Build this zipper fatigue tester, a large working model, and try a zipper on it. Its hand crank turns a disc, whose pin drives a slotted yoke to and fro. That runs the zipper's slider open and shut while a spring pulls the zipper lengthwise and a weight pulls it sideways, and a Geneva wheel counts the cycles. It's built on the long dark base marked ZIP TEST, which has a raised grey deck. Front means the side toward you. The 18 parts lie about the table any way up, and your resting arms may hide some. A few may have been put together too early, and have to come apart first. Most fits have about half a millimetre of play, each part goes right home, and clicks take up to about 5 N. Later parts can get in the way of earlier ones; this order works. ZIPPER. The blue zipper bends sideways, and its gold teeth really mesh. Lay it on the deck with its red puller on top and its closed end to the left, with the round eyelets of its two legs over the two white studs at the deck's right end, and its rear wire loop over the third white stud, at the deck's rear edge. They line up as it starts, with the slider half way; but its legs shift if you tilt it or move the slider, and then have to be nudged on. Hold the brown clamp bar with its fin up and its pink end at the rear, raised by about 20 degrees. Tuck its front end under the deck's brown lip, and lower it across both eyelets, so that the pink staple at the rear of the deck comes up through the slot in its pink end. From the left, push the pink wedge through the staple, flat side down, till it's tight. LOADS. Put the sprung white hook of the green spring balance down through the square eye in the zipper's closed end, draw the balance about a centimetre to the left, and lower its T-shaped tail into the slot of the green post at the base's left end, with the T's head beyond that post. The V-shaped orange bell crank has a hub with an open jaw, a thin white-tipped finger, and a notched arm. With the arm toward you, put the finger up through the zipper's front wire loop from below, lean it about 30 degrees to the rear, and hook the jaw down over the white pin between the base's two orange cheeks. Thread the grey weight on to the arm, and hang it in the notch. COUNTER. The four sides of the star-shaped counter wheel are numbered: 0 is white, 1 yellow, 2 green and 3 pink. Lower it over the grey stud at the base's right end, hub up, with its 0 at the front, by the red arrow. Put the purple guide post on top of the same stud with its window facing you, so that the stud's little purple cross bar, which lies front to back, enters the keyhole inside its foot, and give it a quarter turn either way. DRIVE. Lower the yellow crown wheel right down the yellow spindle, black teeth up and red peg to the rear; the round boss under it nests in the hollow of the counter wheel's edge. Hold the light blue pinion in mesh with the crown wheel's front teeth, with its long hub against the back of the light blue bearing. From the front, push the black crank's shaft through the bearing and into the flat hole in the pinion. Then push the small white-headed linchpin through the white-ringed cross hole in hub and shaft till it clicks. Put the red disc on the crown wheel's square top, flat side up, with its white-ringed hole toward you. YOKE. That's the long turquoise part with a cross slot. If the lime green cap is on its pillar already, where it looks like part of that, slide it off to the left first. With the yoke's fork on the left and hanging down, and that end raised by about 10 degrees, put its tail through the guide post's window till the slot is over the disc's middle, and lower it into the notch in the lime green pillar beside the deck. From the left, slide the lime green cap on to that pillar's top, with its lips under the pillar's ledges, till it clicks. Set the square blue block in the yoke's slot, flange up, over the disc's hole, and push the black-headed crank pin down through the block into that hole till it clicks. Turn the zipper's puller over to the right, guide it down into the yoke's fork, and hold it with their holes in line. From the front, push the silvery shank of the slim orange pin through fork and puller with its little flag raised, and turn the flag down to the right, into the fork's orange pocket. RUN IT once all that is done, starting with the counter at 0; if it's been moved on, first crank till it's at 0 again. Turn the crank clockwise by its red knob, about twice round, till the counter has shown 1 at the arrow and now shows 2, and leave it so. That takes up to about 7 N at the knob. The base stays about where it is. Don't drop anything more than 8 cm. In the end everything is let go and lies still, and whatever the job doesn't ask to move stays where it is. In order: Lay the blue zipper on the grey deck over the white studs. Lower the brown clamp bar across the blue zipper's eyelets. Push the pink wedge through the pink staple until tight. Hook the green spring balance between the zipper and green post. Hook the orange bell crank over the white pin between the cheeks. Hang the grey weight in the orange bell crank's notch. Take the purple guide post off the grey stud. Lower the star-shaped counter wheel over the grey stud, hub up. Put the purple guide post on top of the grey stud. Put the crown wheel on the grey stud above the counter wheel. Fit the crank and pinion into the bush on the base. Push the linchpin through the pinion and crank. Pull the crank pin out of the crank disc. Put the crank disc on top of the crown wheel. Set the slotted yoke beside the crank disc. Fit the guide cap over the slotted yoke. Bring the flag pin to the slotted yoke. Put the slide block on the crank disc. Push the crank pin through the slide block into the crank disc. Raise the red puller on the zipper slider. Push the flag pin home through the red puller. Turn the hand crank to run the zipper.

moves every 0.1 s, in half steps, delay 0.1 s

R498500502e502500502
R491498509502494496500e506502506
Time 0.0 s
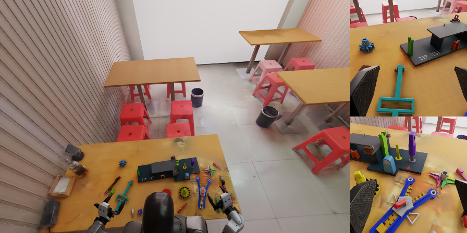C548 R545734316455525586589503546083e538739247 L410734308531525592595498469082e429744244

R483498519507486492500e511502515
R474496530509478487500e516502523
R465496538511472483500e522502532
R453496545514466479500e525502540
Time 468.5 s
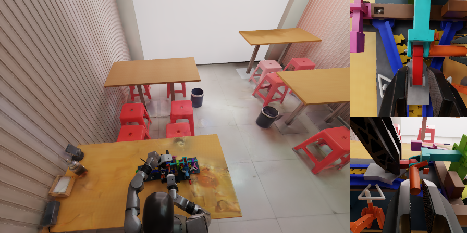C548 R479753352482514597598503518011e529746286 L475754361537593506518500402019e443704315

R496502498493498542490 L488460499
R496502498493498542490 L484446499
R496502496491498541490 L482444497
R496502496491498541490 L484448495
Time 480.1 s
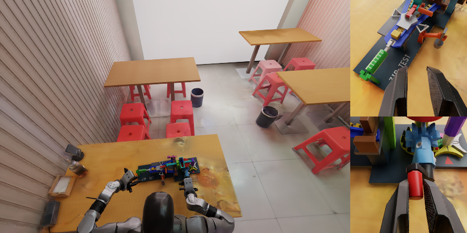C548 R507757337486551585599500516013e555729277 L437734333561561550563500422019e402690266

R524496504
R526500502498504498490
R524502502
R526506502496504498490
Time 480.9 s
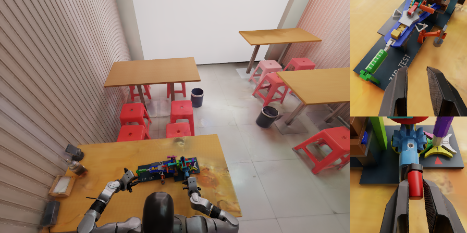C548 R512757338485551585599503516013e558724275 L437734333561561550563500422019e402690266

R526528496492502493490
R524532496492504495490
R519534493494500496490
R515534493494500496490
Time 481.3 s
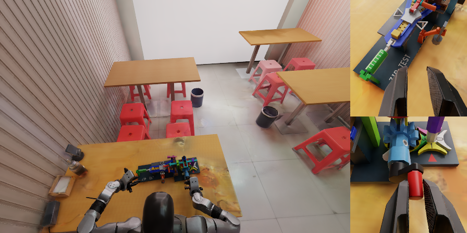C548 R515759338485552584599502516013e559722274 L437734333561561550563500422019e402690266

R509534493494498496490
R505536490494498498490
R501532490494498500490
R495532490
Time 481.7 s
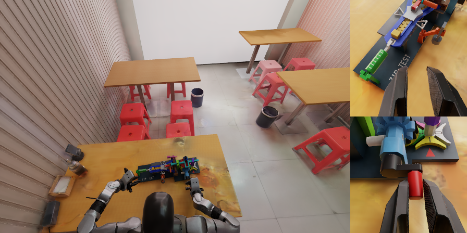C548 R516762338486552584599502515013e558723273 L437734333561561550563500422019e402690266

R491532491496496500490
R489528491496496500490
R485524491498494500490
R480520493
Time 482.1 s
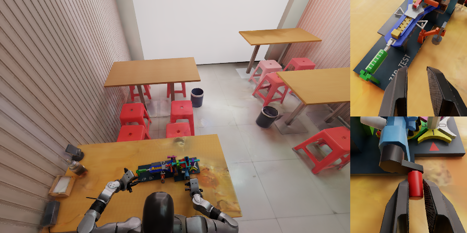C548 R515766338486553584599503515013e557726273 L437734333561561550563500422019e402690266

R479518492
R477512492500494502490
R472508494
R472504496502496504490
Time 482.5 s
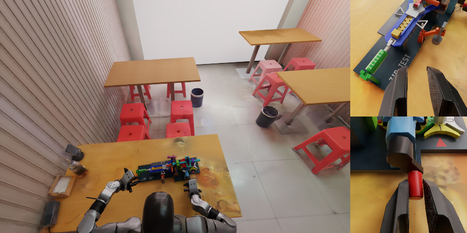C548 R513768338485553584599502516013e555729273 L437734333561561550563500422019e402690266

R470500496502496502490
R474494498504496502490
R476490500
R480486501506500500490
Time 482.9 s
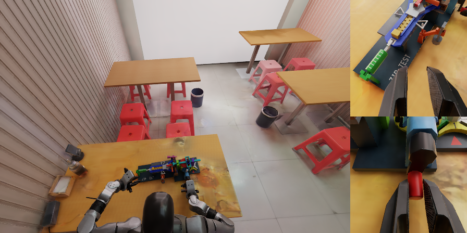C548 R508768337482552583598504518013e553731274 L437734333561561550563500422019e402690266

R480484503506500500490
R482482505506500500490
R482478505506500500490
R484474505506500500490
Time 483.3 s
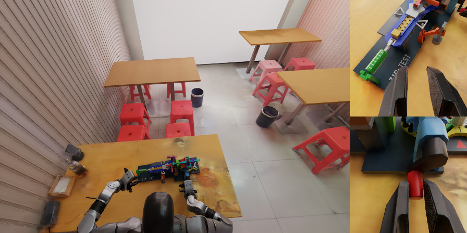C548 R506767337483552584598503517013e552733275 L437734333561561550563500422019e402690266

R486474505506500500490
R490472505
R491470507506502500490
R495472508506502500490
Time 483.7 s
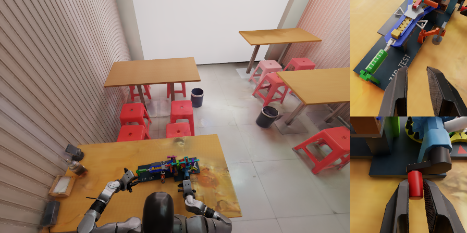C548 R504764337484551585599502517013e552733276 L437734333561561550563500422019e402690266

R499472508506502500490
R503470508
R503472508504502500490
R507474509
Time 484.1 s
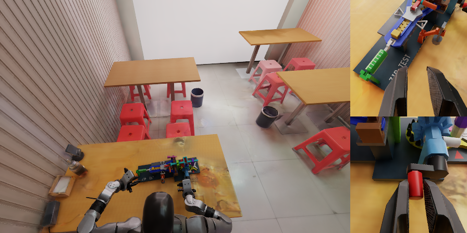C548 R504761337485551585599501517013e552732277 L437734333561561550563500422019e402690266

R512474507504504498490
R512476507
R516482507502504498490
R520484505
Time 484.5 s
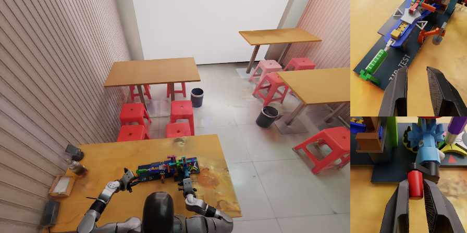C548 R506758337486551585599501516013e553731278 L437734333561561550563500422019e402690266

R520486505
R522492504500504500490
R524496504498504500490
R524498504
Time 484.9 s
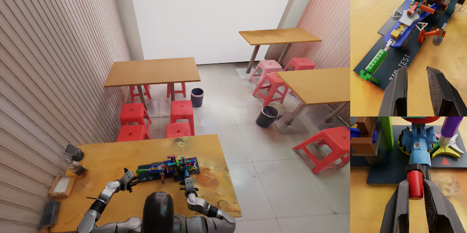C548 R508757337486551585599500516013e555728277 L437734333561561550563500422019e402690266

R524502502498504498490
R526506502496502498490
R526508502e512476497
R526514500
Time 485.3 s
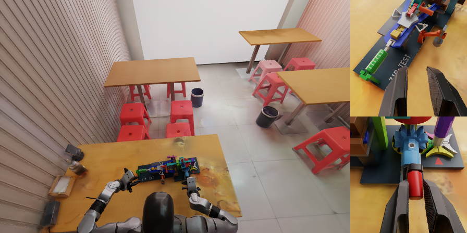C548 R511756338486552585599500516013e557725276 L437734333561561550563500422019e402690266

R524518498496502498490
R524520498496502498490
R522526496494502496490
R520530495494502496490
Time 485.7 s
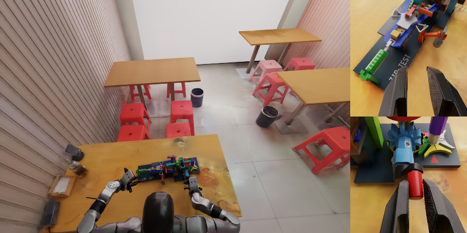C548 R514758338485552584599502516013e559722275 L437734333561561550563500422019e402690266

R518530495494500496490
R513532493494498496490
R509532493494498498490
R507530492494498498490
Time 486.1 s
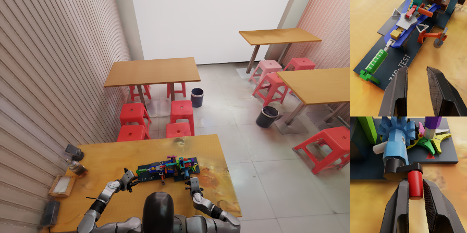C548 R516761338486552584599502516013e559722274 L437734333561561550563500422019e402690266

R501530490
R495532490496498500490
R495530490
R489526491
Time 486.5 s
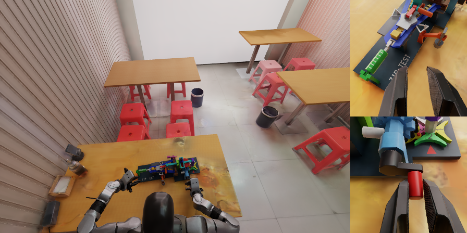C548 R516764338486553584599502515013e558724273 L437734333561561550563500422019e402690266

R485526491498494500490
R483524491498494500490
R479518492498494502490
R475514492498494502490
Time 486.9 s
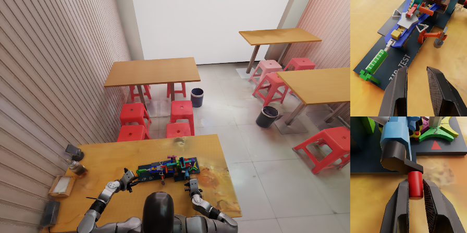C548 R515767338486552584599502515013e556727273 L437734333561561550563500422019e402690266

R473512492500494502490
R470506494502494502490
R466502495502494504490
R466498495502494504490
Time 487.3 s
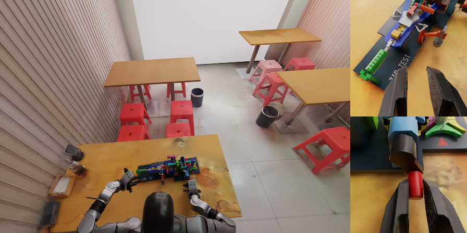C548 R512768338486552584599502515013e555729273 L437734333561561550563500422019e402690266

R470496496502492504490
R470492498504492504490
R464486497504492504490
R462484499504492506490
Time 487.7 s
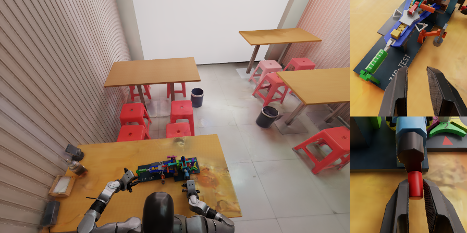C548 R510769337487552584599501515013e554731274 L437734333561561550563500422019e402690266

R470484500504494504490
R484486501504500500490
R490490501
R492490501
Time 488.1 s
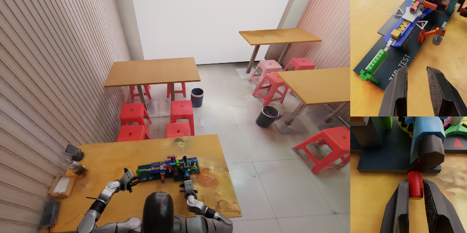C548 R507768337485552584599502516013e552732275 L437734333561561550563500422019e402690266

R492490501
R492490501
R494492502
R494492502
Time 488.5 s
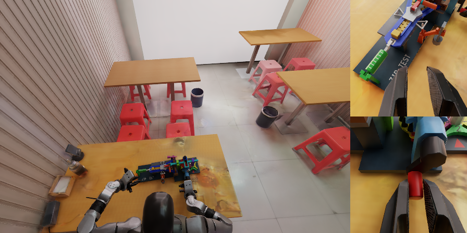C548 R507768337485552584599501516013e552733275 L437734333561561550563500422019e402690266

R496492502
R496492504
R496494502
R496494502
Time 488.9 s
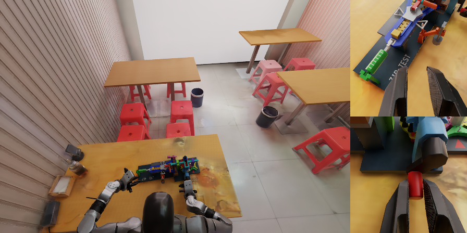C548 R506767337485552584599502517013e552733275 L437734333561561550563500422019e402690266

R498494504
R498494502
R498496502
R500496502
